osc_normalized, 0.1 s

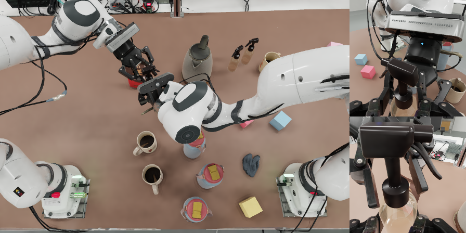R 336 117 277, 74 39 -54, 46 -89 -1, 43. L 332 114 342, -59 -63 -50, -73 68 0, 44. Camera -89 8 1036, 36 2 -93, -1 -100 -2

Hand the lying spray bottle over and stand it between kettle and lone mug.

[0.000, 0.000, 0.000, 0.000, 0.000, 0.000, 0.89, 0.000, 0.000, 0.000, 0.000, 0.000, 0.000, -0.11]
